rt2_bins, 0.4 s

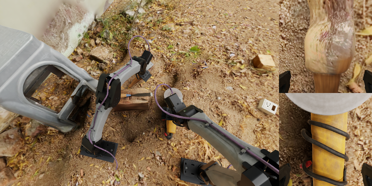R 258 -110 107, 27 5 -96, 6 -100 -3, 89. L 539 135 62, 35 12 -93, -48 -83 -29, 89. Camera 65 -3 781, 40 15 -90, 20 -98 -8

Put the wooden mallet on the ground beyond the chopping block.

0 120 129 166 129 127 128 0 118 123 168 127 127 128 0
